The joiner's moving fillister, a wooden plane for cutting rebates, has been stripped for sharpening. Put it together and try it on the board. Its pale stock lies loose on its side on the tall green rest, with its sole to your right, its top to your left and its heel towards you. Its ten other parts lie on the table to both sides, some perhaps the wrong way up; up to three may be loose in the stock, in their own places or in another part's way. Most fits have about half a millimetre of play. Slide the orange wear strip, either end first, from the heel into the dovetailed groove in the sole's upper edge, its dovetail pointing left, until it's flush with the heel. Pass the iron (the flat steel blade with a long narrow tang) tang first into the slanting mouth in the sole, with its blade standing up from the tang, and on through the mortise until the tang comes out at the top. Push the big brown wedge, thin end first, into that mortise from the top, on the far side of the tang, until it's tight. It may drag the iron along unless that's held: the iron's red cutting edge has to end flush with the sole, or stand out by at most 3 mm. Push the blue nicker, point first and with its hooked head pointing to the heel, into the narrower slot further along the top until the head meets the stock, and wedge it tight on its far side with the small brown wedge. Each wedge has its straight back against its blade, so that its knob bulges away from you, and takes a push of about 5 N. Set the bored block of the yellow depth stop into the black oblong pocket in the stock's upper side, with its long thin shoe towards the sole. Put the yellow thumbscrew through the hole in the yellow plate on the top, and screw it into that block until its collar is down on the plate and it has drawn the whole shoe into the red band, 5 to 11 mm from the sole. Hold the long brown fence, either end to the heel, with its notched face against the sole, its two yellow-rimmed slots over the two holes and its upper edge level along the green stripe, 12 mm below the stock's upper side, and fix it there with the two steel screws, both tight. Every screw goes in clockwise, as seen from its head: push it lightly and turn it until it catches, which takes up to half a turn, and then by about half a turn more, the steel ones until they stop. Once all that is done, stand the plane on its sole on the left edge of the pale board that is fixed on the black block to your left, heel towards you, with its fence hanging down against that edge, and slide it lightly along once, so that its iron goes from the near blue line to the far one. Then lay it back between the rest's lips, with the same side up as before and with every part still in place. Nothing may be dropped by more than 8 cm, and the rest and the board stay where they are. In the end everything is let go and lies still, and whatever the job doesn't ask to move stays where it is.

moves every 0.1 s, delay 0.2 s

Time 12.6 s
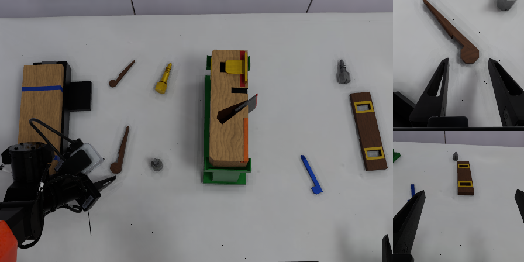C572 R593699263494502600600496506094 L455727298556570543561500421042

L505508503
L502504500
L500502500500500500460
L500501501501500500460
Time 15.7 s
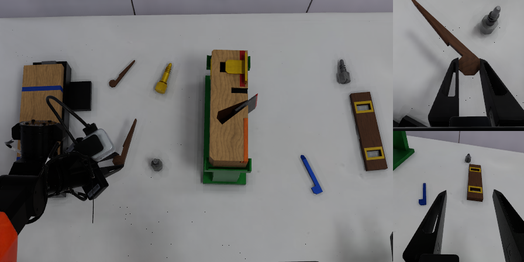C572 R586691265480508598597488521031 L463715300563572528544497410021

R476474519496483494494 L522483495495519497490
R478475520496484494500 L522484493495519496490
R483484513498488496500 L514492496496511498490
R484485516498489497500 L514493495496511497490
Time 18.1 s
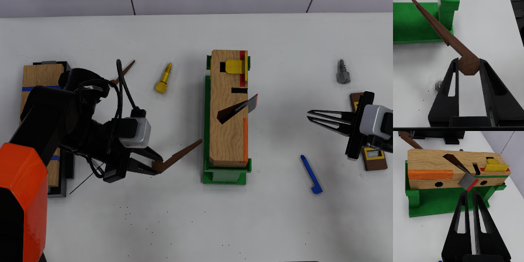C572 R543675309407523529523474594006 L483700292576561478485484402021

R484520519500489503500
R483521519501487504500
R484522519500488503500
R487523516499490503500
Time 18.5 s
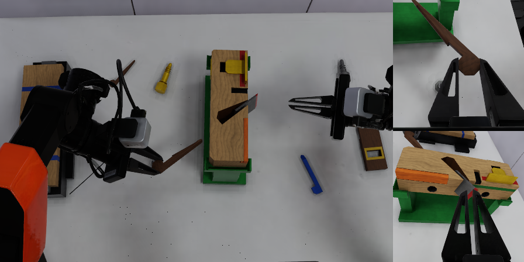C572 R538681316403519515510473596006 L483700292576561478485484402021

R488519511500491503500
R490517509501493503500
R491514508500494503500
R494510505501496502500
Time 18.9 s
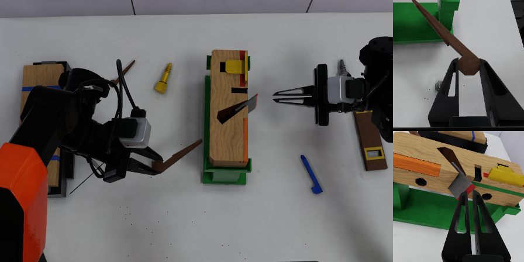C572 R533689322401515502498473596006 L483700292576561478485484402021

R495507504501496502500
R495506502501496502500
R495507503501497501500
R496507502500497501500
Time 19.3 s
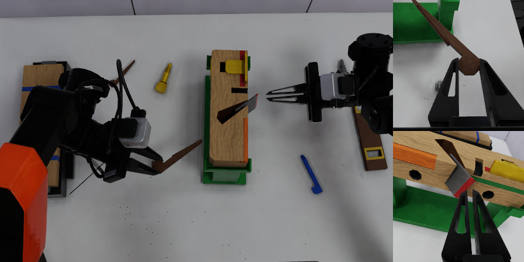C572 R531693324401512496493473596006 L483700292576561478485484402021

R496506502500497501500
R496507502500497501500
R496505501
R498502500
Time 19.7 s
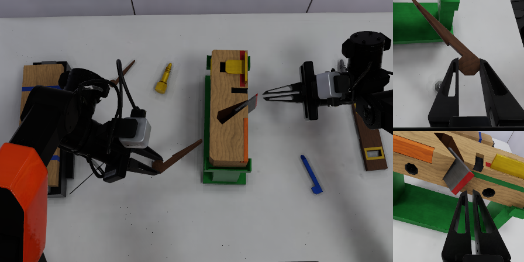C572 R530696325401511493490472595006 L483700292576561478485484402021

hold
hold
hold
hold
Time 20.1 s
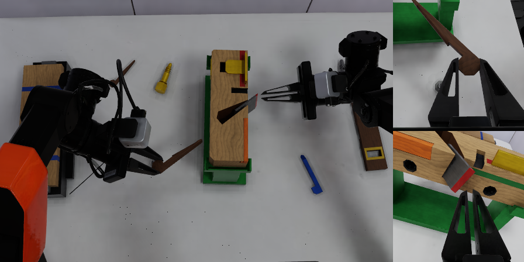C572 R530697325401510492490472595006 L483700292576561478485484402021

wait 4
R496500498 L503501502501500499490
R493500495 L506503505501500497490
R492500494 L505503503
R493502493 L502503500
R493501494500501499500 L500502499
R493501495
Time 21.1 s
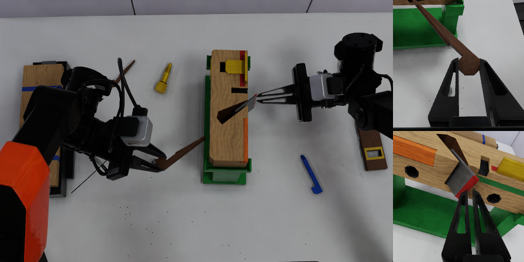C572 R527696324401510491489472595006 L484700293578559479484487402021

R493500495
R493501495
R493501495
R493502495
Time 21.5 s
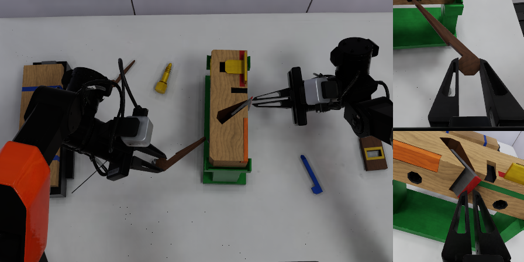C572 R524697322401510491489472595006 L484700293578559479484486402021

R495501496
R497501498
R498501499
R498501499
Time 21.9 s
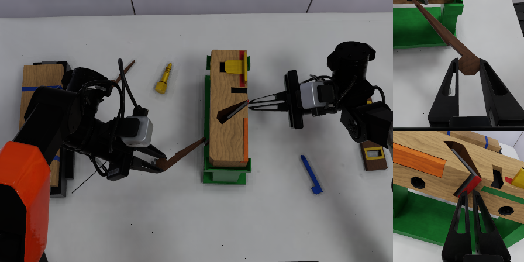C572 R523697321401510491489472595006 L484700293578559479484486402021

R498501499
R498501499
hold
hold
hold
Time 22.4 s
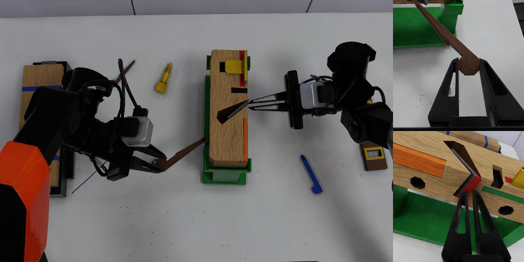C572 R523697321401510492489472595006 L484700293578559479484486402021

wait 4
L501499501
L501499501501499501490
L502499501
L504498500
L505499501
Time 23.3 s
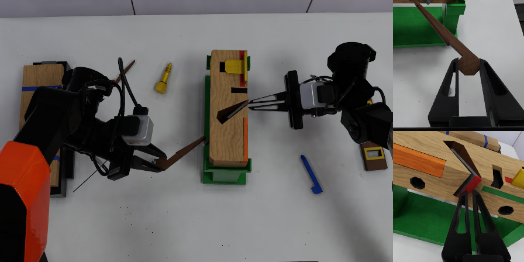C572 R523697321401510492490472595006 L484700294578559480486485402021

L505499502
L506499503
L506499503
L506500503
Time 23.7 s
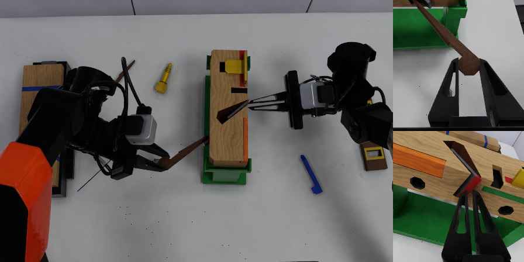C572 R523697321401510492490472595006 L486700294578559480486485402021

L506500503
L504499502
L502499501
hold
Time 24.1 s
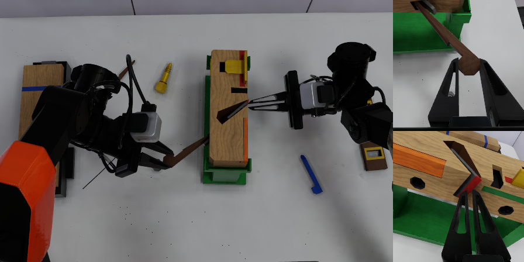C572 R523697321401510492490472595006 L488700295578559480485486402021

hold
hold
hold
hold
hold
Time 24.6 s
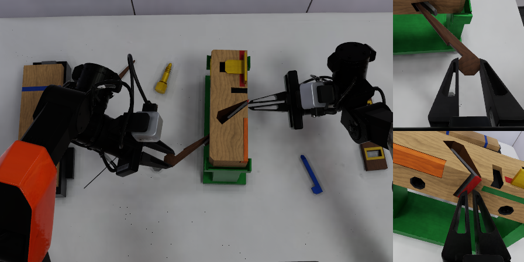C572 R523697321401510492490472595006 L488700295578559480485486402021

hold
R500500499 L504500502501500500490
R502501499 L509500504502500499490
R502502499499500500500 L510500505
R503503499 L510500505
R503502499 L510500506
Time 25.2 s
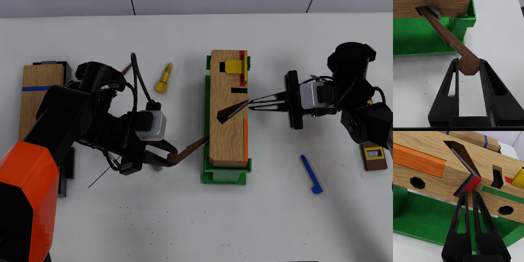C572 R523697321401510492490471595006 L490700296578560481485487402021

R502501500 L510500507
R502501500 L509500506
R503501500 L509500506
R503501500 L509500506
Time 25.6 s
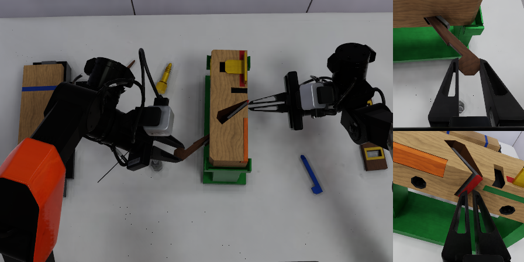C572 R523697320401510492490471595006 L493700299578560481486487402021

R502501501 L508500505
R502501501 L509500505
R502500501 L509500505
R502500501 L507500504
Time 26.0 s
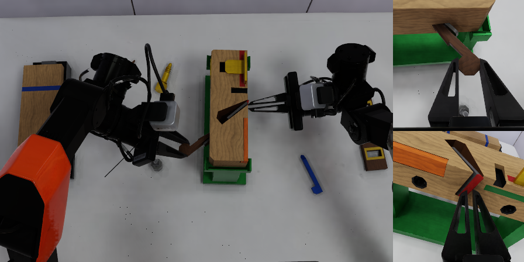C572 R523697320401511492490472595006 L495700300578560481486487402021

R501500502 L505500503
R501500502 L504500502
L503500502
L503501501
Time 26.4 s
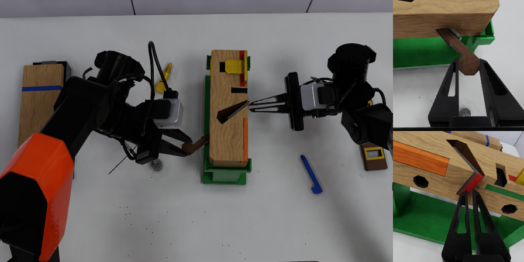C572 R524697320401510492489473596006 L496700301578560481486487402021

L503500501
L502500501
hold
hold
L501500500501499500514
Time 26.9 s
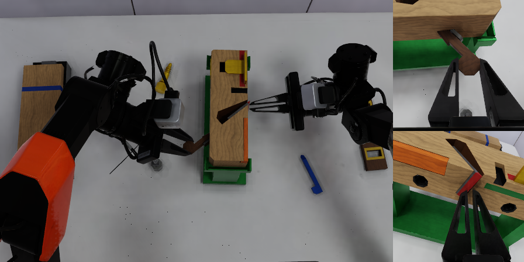C572 R524697320401510492489473596006 L497700301578560481486487402021

L501500500500499500509
L499500500500500500507
L497501498
L497501500
L498501500
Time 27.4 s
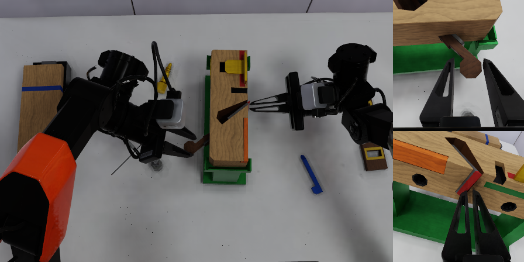C572 R524698320401510492490473596006 L498700301579559481485489402030

L492496501
L487492503
L486490506
L487491507
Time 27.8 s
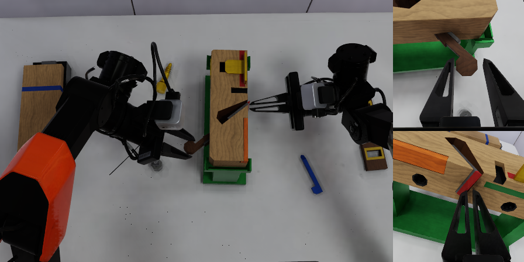C572 R524698320401510492490473596006 L496699301578559480484488402030

L492496504
L497499503
L500495502505500500469
L501489502510501500469
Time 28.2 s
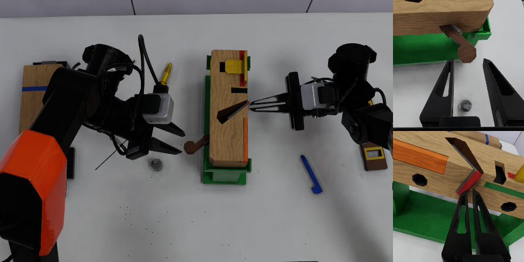C572 R524698320401510492490473596006 L492696302578559481485488402030

L500490501516501500484
L500493500519501499500
L500497498519501499500
L499499497520501499500
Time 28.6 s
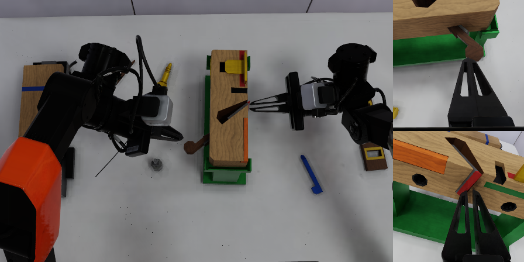C572 R524698320401510492490473596006 L492695304578562491485505401000

L498500496520501500500
L498501494520501500500
L498501493520500499500
L498502491519500498500
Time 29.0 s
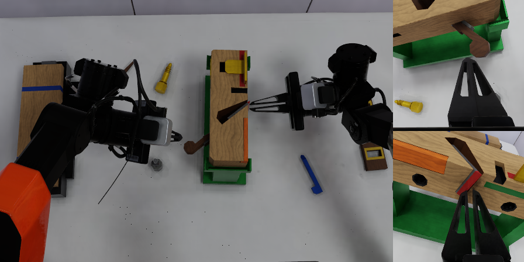C572 R524698320401510492490473596006 L492696305577563508484531406000

L497501490519500498500
L497501489519499499500
L497501487520499499500
L497501486519499498500
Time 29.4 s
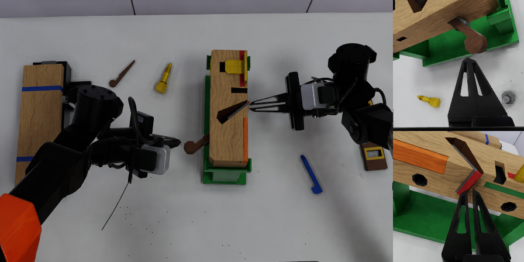C572 R524698320401510492490473596006 L491698304578559522486551415000

L498500489512500498500
L499501490509500498500
L500501492510499498500
L500504490509499499500
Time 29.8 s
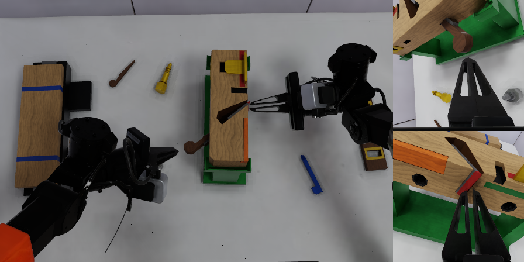C572 R524698320401510492490473596006 L490699300578550537489569429000

L502503493507499499500
L505504495505499499500
L505505496504500499500
L504504497
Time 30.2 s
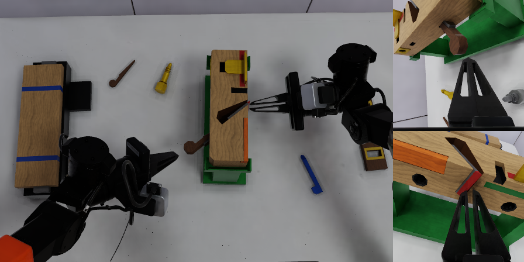C572 R524698320401510492490473596006 L490700298578546543491576436000

L501503498
hold
hold
hold
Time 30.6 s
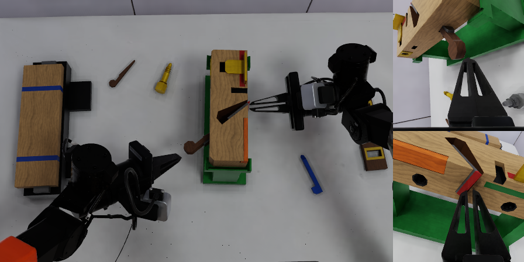C572 R524698320401510492490473596006 L491700298578544544491578438000

hold
R498499500 L504500503
R496498501 L507500506
R497499500 L506500505
R497499500 L506499504
R496499500 L506499504
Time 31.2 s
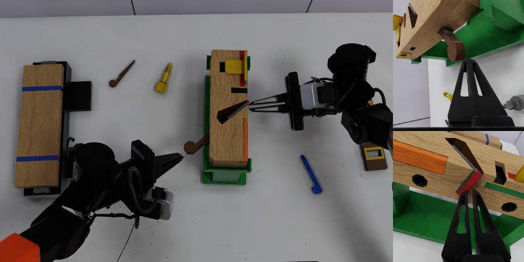C572 R524698320401511492490474596006 L493701299578544544491578438000

R496499500 L505498503
R496499500 L506499503
R496499500 L508499504
R496499500 L510498505
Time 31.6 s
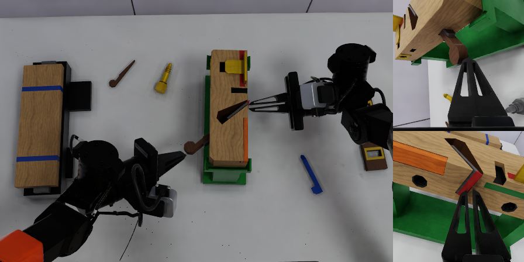C572 R524698320401511492490474596006 L493701299578544544491578438000

R496499500 L511498506
R495500500 L510498506
R495500499 L509498506
R494500498 L508498505
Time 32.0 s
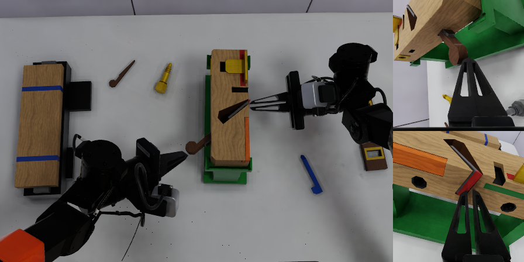C572 R524697321401510493490473596006 L494701299578545544491577437000

R494500498 L507497505
R494500498 L507497505
R494500498 L507498505
R494500498 L507498505
R494500498 L507497505
R494500498 L507497505
R494500498 L507497505
R494500498 L507497505
R494500498 L507497505
R494500498 L507497505
R494500498 L507497505
R494500498 L507497505
R495500499501499500500 L499497500
R495500499 L493496497
R496500499 L491496496
R497500500 L495498498
R499500501501499501500 L500501500
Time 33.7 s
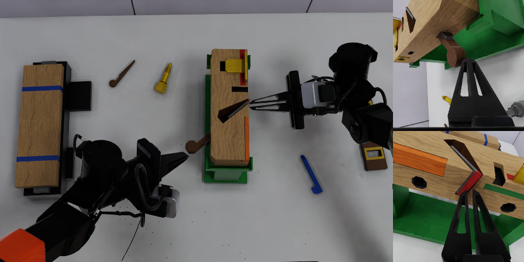C572 R524697321401510493490473596006 L494701298578545543490577437000

L501502501
hold
L502500503
L505498505
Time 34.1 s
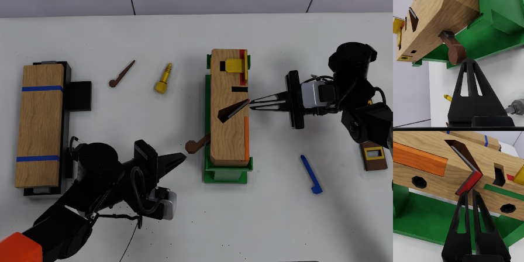C572 R524697321401510492490473596006 L494700298579544544491578438000

L505498504
L505498503
L506499503
L508499504
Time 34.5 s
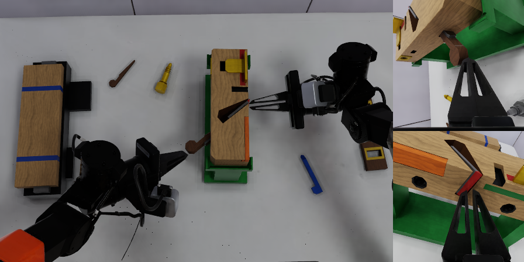C572 R524697321401510492490473596006 L494700299578544544491578438000

L510498504
L511498505
R498501500 L511498507
R497501499 L510498506
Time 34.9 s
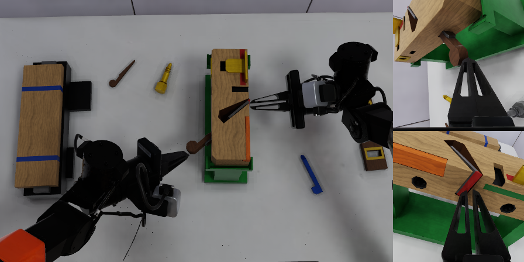C572 R524697321401510492490472596006 L495701299578545544491577437000

R496501498 L509498505
R496501498 L508498505
R496501498 L508498505
R496501498 L508498505
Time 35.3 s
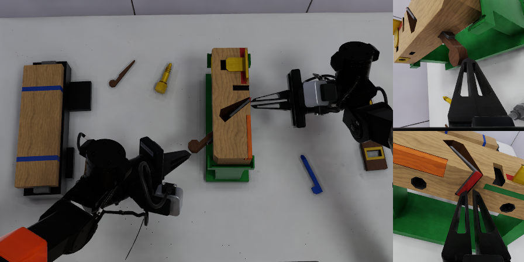C572 R525697322401510493491472596006 L496701299578545544491577437000

R496501498 L508498505
R496501497 L508498505
R496501497 L508498505
R496501497 L507498505
R496501498 L507497505
R495501498 L507498505
R496501497 L507498505
R496501497 L507498505
R496501497 L508497505
R496501497 L507498505
R496501498 L499497500
R496501499500498500500 L493496496
R496501499 L490496495
R496501500 L494499498
R497501500 L499501503
R497501500 L500502503
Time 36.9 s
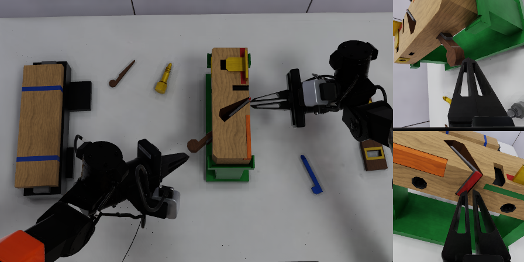C572 R524697322401510492490473596006 L494700298578544544491578438000

R497501500 L499503502
R497501500 L503500503
R497501500 L506499504
R497501500 L506498503
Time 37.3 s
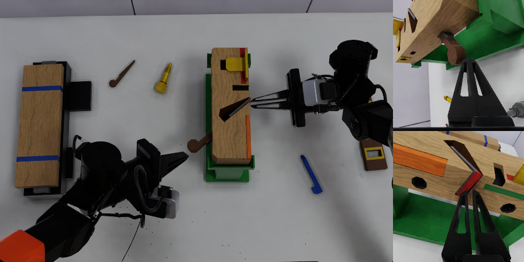C572 R524697322401510492489473596006 L495701299578544544491578438000

R497501500 L506498503
R497501500 L507498503
R497501500 L508498504
R497501500 L510498504
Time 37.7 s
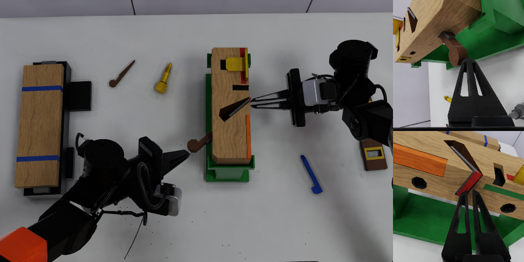C572 R524697322401510492489473596006 L495701300578545544491578438000

R497501500 L511498505
R496501499 L512497506
R495501499 L511497506
R495501498 L509497506
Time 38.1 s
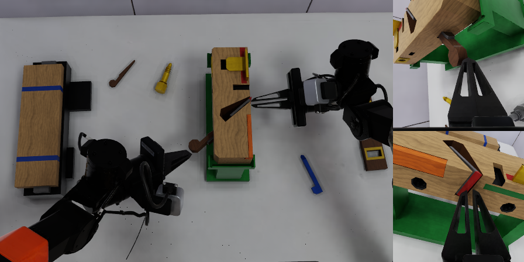C572 R525697322401510492490473596006 L496701300578545544491577437000

R494501497 L508497506
R494502497 L508497505
R494502497 L508497505
R494502497 L508497505
R494502497 L508497505
R494501497 L508497506
R494501497 L508497505
R494502497 L508497505
R494502497 L508497505
R494502497 L508497505
R494501497 L508497505
R494502497 L508497505
R494502497 L508497505
R497501498500497501500 L504498504
R500501499500497501500 L501498502
L500498502
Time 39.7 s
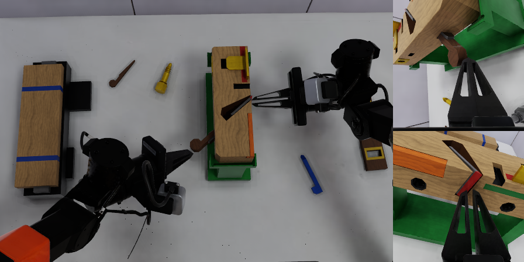C572 R525697322401509492490472596006 L497701300578545544491577437000

R501501501 L498499501
R502501501 L496499499
R503501502 L496499498
R502500502 L497499499
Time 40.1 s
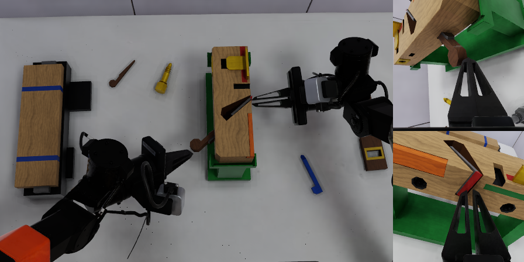C572 R525697322401509490488472595006 L497701300578545544491578438000

R502500502500499500500 L498498500
R500500502 L499498501
R498501502 L499498501
R497501502500500499500
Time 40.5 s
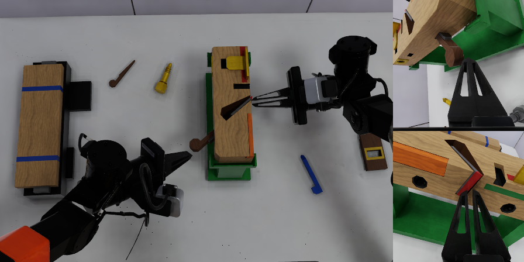C572 R525697322401509489487472595006 L496701299578545544491578438000

R496501501
R496500501
R496501501
R496501501
